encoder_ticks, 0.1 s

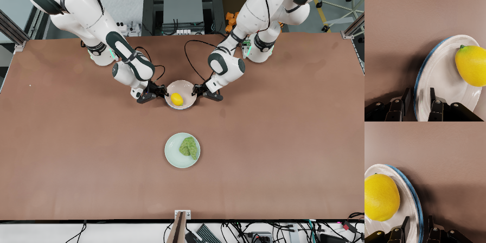R joints 19 24 32 -136 101 166 -54, 314 -94 29, -2 59 -81, 2 -81 -59, 33. L joints -25 23 -28 -135 -105 166 53, 313 93 30, 1 -59 -81, 2 -81 59, 33. Camera 849 40 1046, -33 -3 -94, 0 100 -3
2260,2321,2411,506,3201,3942,1434,33,1766,2311,1729,506,851,3941,2653,33

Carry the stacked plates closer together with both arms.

2208,2141,2427,392,3062,3862,1612,45,1805,2133,1715,385,1007,3877,2460,44
